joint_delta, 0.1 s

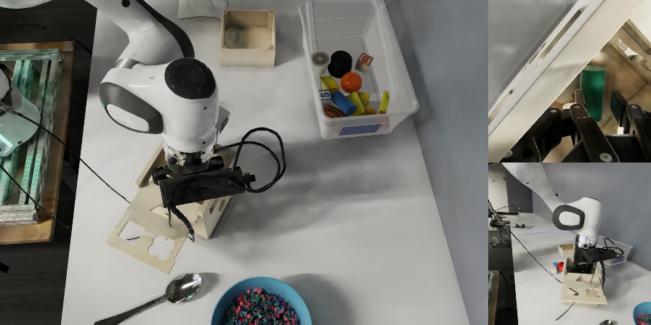R joints -24 9 -5 -129 -5 134 -126, 444 -264 49, -12 -3 -99, -97 -21 12, 33. Camera 530 -640 884, 3 46 -89, 100 -7 0

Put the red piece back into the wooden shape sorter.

R500499501500500498500509
